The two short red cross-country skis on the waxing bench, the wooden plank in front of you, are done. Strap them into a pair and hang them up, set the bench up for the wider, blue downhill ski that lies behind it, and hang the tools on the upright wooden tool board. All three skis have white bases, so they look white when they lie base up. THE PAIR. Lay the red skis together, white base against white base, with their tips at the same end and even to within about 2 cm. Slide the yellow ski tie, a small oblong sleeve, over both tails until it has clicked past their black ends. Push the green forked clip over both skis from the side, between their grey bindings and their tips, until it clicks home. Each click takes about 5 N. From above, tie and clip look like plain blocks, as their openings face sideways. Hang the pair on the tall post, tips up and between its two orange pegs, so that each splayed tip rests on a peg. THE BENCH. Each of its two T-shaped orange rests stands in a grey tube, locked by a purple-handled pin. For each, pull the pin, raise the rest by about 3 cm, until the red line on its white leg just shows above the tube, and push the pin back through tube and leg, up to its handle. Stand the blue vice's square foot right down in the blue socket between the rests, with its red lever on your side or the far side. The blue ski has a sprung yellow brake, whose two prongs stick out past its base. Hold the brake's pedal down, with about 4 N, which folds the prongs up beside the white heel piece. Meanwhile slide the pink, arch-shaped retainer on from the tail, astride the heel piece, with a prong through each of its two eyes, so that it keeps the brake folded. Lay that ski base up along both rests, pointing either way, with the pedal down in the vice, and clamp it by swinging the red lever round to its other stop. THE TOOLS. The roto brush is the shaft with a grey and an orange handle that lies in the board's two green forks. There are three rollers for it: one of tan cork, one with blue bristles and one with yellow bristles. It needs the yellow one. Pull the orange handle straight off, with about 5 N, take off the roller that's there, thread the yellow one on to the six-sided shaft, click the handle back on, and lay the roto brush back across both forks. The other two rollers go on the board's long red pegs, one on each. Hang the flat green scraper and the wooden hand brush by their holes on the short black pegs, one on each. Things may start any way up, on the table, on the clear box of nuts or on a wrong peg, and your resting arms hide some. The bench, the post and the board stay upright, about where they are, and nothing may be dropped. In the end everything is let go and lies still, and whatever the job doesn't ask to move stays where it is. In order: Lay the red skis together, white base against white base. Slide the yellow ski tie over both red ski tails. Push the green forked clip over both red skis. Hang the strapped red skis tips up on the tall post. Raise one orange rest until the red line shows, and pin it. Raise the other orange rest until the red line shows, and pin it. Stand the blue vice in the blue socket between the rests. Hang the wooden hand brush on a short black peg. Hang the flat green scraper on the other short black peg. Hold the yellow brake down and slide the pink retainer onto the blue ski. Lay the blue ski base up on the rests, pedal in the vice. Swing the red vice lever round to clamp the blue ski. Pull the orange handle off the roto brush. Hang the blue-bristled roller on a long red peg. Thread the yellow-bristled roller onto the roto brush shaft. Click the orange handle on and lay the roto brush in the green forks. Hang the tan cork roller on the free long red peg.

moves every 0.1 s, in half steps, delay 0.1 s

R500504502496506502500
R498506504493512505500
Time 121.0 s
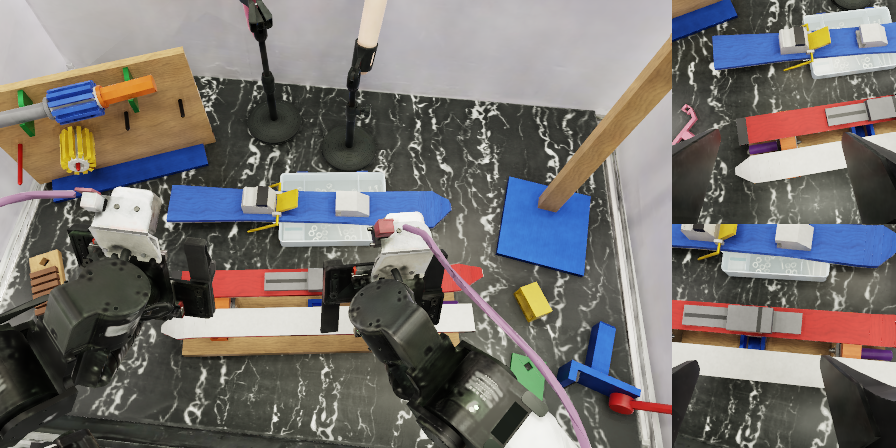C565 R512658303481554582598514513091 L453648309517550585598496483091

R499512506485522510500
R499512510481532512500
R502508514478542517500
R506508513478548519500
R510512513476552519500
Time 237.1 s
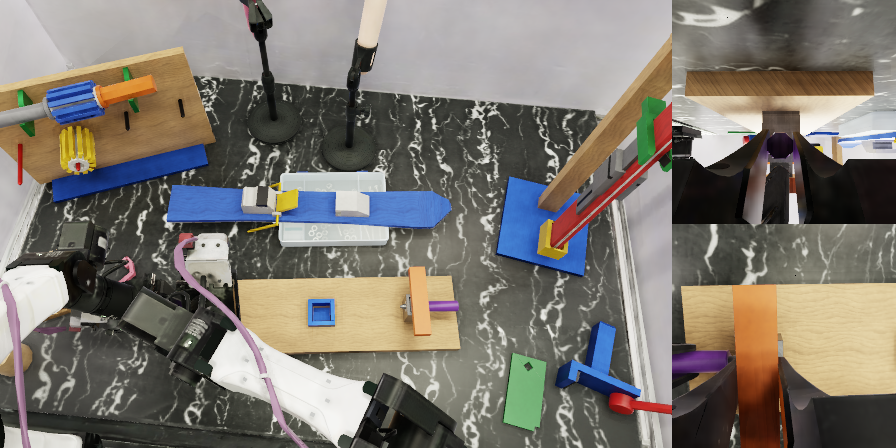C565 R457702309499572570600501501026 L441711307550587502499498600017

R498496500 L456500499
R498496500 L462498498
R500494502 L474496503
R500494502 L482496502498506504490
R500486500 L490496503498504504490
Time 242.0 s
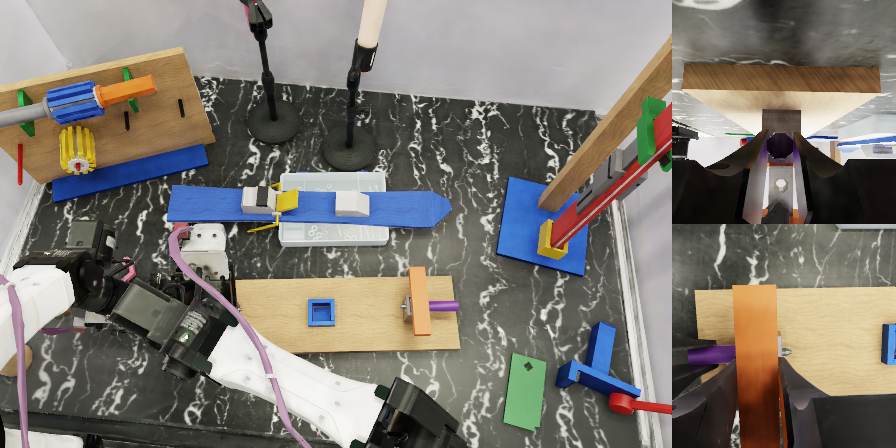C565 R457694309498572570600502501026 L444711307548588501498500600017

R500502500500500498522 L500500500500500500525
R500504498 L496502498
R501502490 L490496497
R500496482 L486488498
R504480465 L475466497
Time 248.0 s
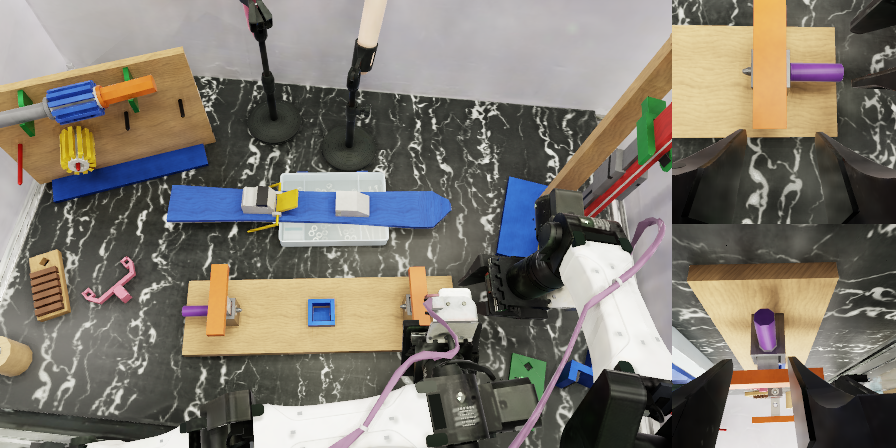C565 R557699309475597502498501400042 L540695294503558582600496499051

R495498493 L487492526520498514500
R498498496 L487494524518498514500
L486496522516498512500
L490496519513498511500
L492492515511498505500
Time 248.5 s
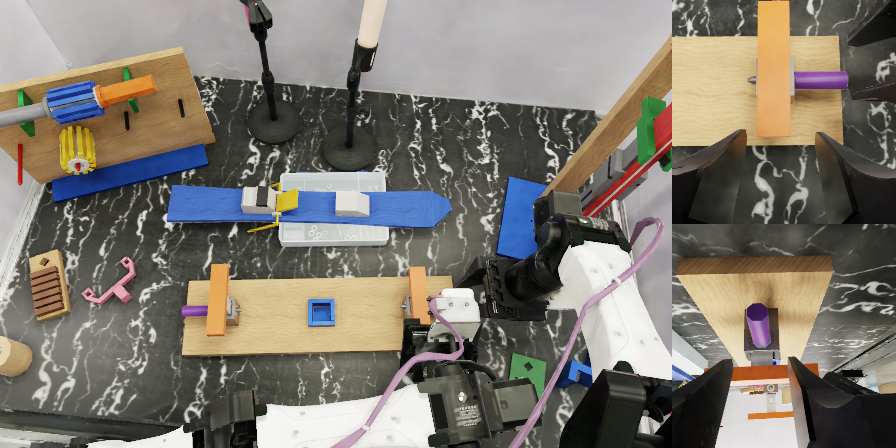C565 R556698308473596500499500400042 L539695296501554584600501498051

L495490511506498501500
L497492506
L498496504
hold
hold
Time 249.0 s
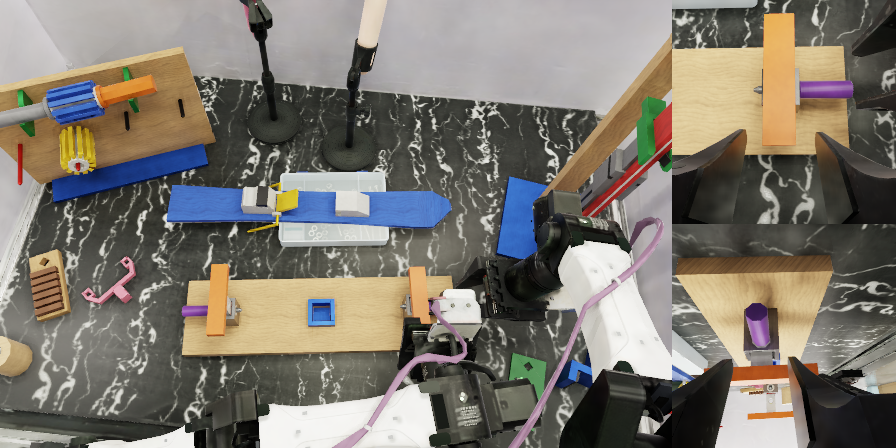C565 R556698308473596500499500400042 L538695297499551586600503499051

hold
R498508502 L501500508
R494516503 L500500518500498496500
R488532501 L498504534
R485542506 L497504547501498494500
R489536511 L499496542501498492500
R494532519506504499500 L507480539500498486500
R496530521506504499500 L515466528502500482500
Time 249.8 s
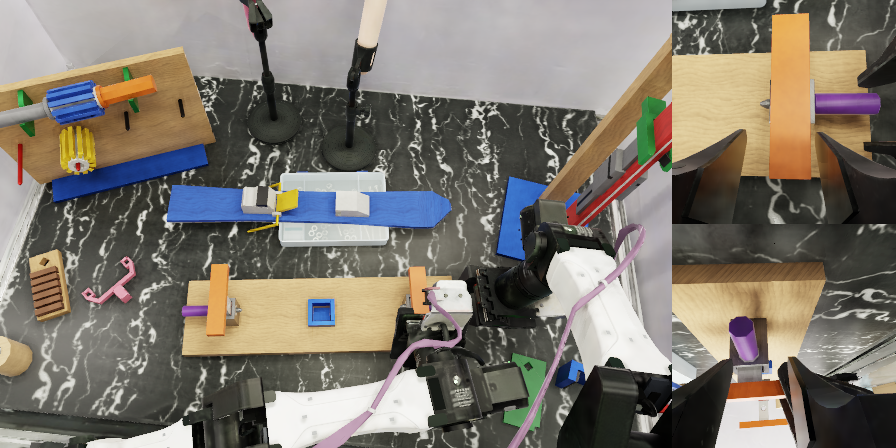C565 R553703306473596498501498400042 L536702303495551586600508500051

R496534519504504500500 L515466524500502484500
R496534515 L511472521500502486500
R496530515 L509474521499502488500
R498526514504506500500 L507476521499500488500
R498526514504506500500 L508476519499500488500
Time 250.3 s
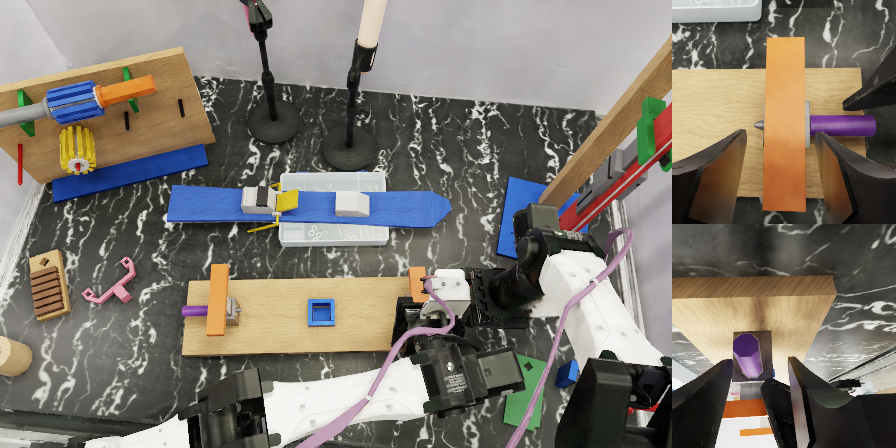C565 R552707306473596499501499400042 L537702307497550587600506500051

R497526512 L508478517499502488500
R497520512 L507478511499502488500
R500516514 L507478505497502490500
R499514512 L508472503497502488500
R501512512 L508472503497500488500
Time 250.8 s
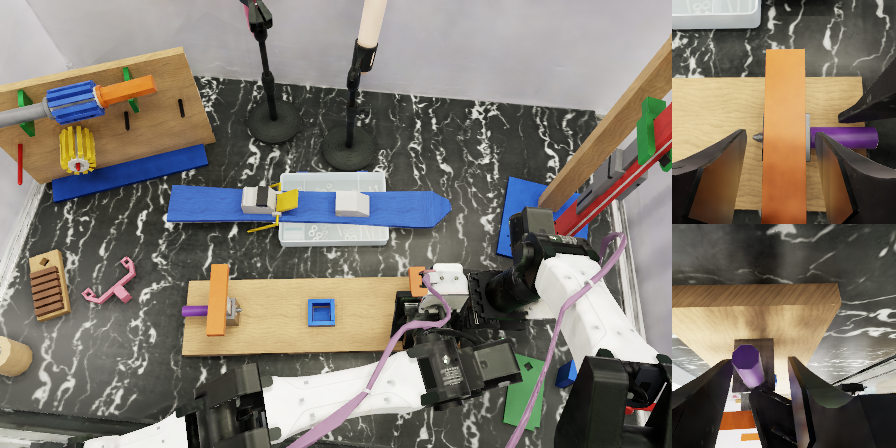C565 R552709307473596500501500400042 L537703309497549587600505500051

R501512510 L508472503497500488500
R501512510 L508472503497500488500
R501510508 L508472503497500488500
R500506504 L508474501499500490500
L508478499499500492500
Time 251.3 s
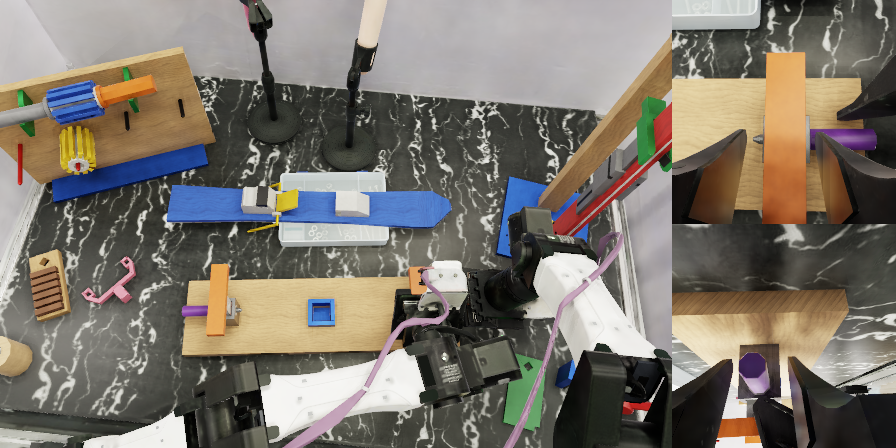C565 R552710308473596500499500400042 L537702310498550586600504501051

L508486497499502494500
L506496497
L504502498
L500508498
L498512498
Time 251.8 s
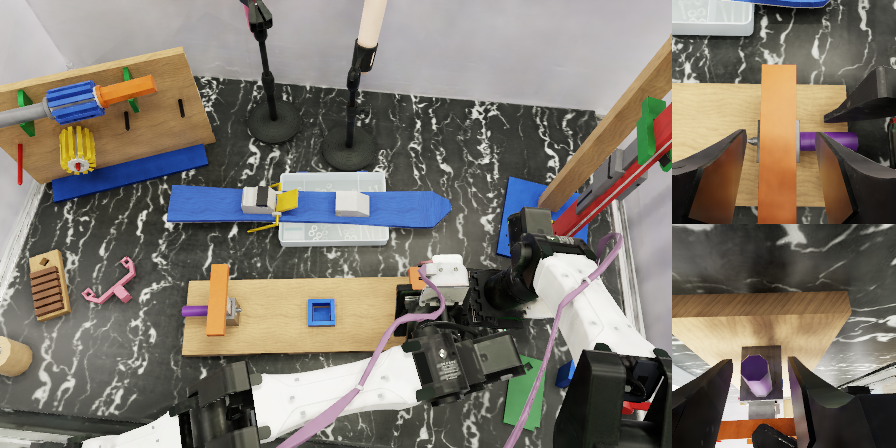C565 R552711308473596501499501400042 L538698310500551586600499500051

L498512498
L498512498
L496512498
L496512498
L496510498
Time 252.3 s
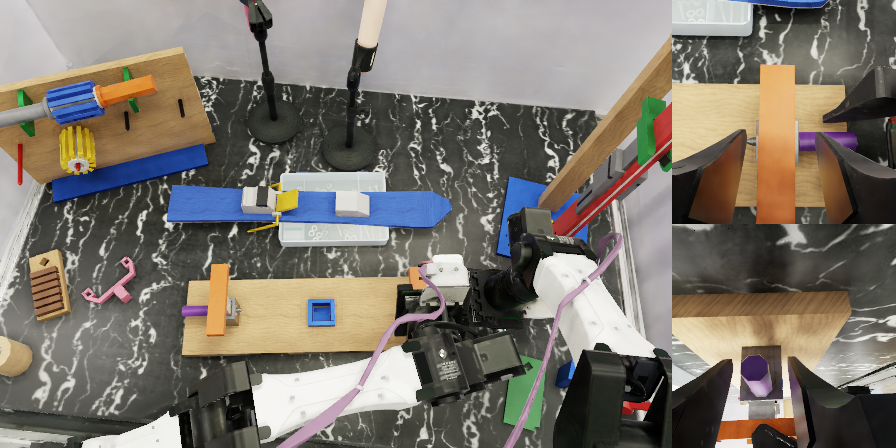C565 R552711308473596501499501400042 L538698310500551586600499500051

L498506498
L498506500
L498506500
L498504500
L498504500
hold
R500500500500498500460 L498504500500500500460
R500500500500498500460 L500502500500500500460
R500500500500500500472 L502500500502500500460
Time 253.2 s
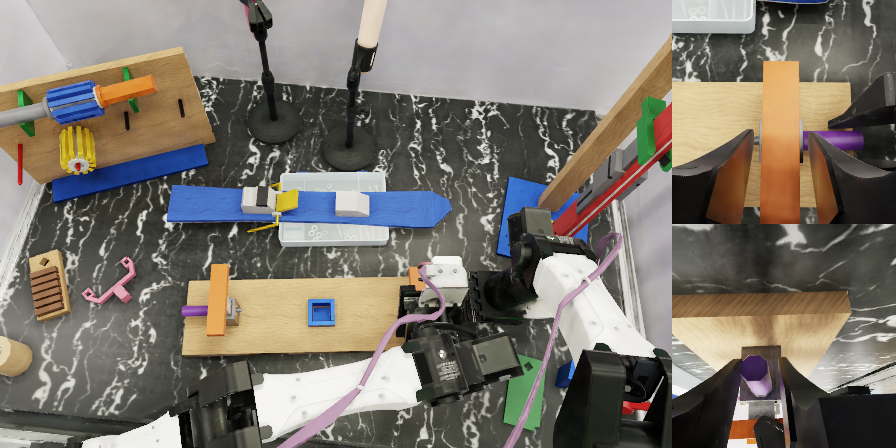C565 R552711308473596501499501400022 L537699310500551586600501500033

R500500500498500500484 L502496500502500498475
R500500498498500500484 L502496500502498498475
R500500500498500500484 L500498502500498498474
R506500499
R514498498
R526498499
R538498500
R548498498
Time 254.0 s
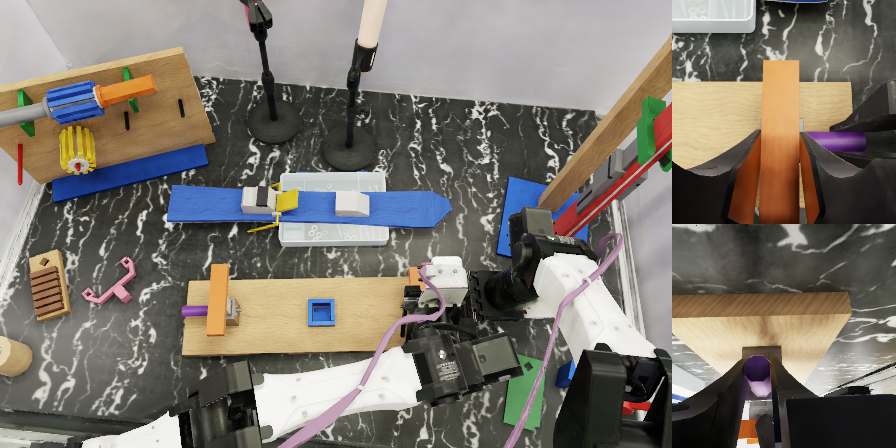C565 R552711308473596501499501400017 L537700310500551586600501500026

R554498500
R548498500
R540498501
R526498501
R518498502
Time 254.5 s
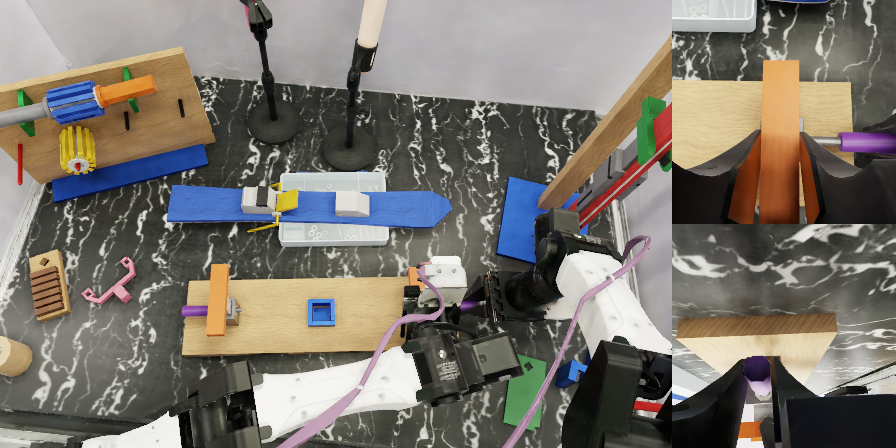C565 R560711308473596501498500400017 L537699310500551586600500500026

R512498501 L502490502
R510498501 L502480500
R510498501 L502472500
R510498501 L502466500
R510498499 L500462502
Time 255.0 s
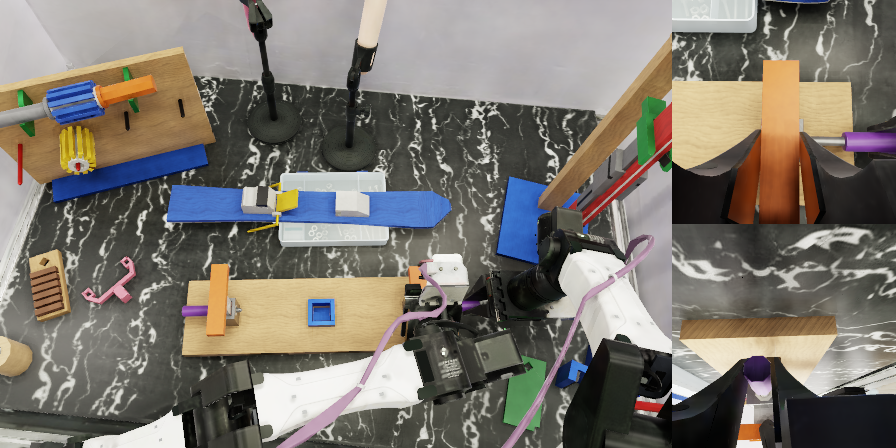C565 R561711308473596501499501400017 L537698310499552585600501500026

R506498499 L500464502
L498474500
L500480500
L500478500
L500482500
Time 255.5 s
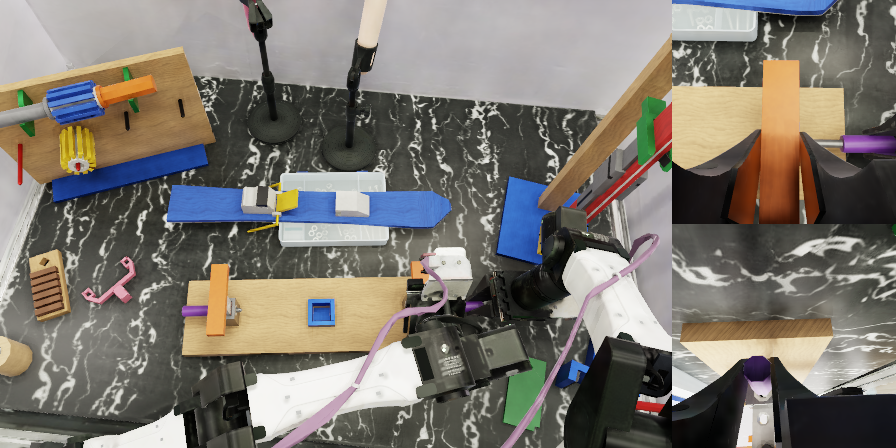C565 R562710308473596500499500400017 L538692310500552585600500500026

L500494500
L502506502
L502512502
L502514502
L502514502
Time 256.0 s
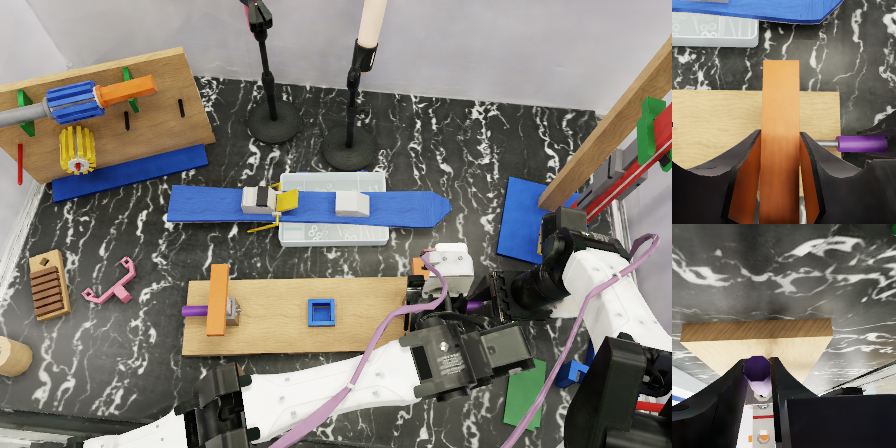C565 R562710308473596500499500400017 L537689310500552586600499500026

L502514502
L502514502
L502510502
L502504502
hold
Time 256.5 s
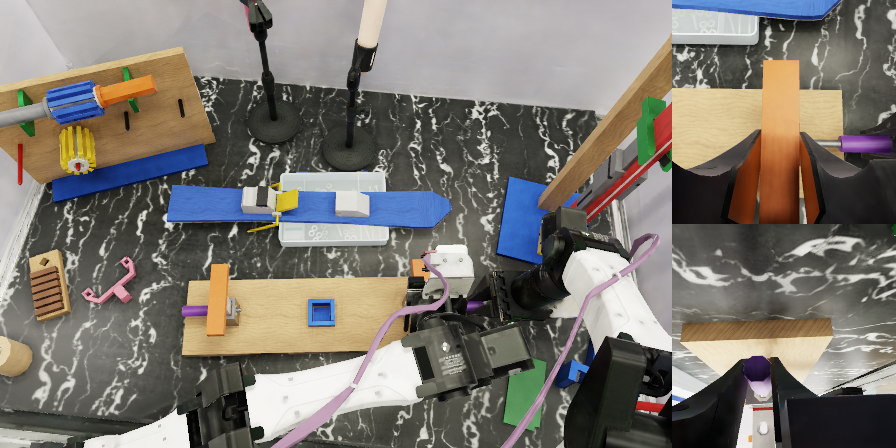C565 R562710308473596500499500400017 L538691310499552585600500500026

L500496500
L500496500
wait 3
R488500501
R476500501
R466500500
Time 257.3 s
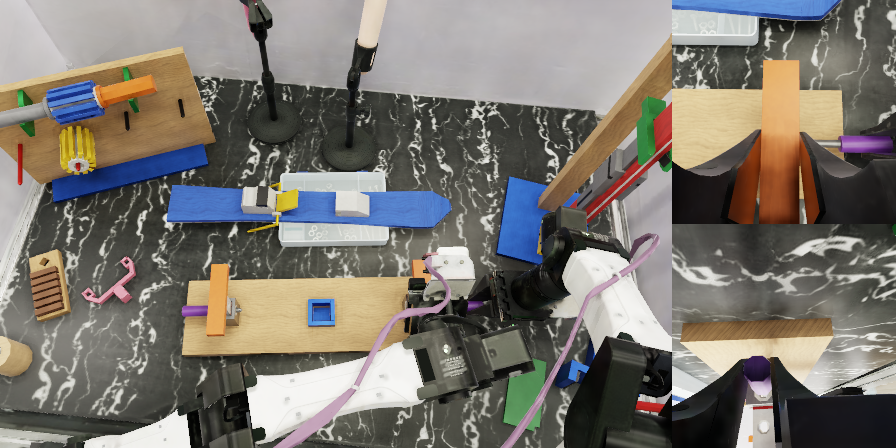C565 R562710308473596500499500400017 L538691310499551586600501501026

R458500499
R457500497 L498496502
R461500496 L500494502
R471500495 L500494502
R471500495 L500494500
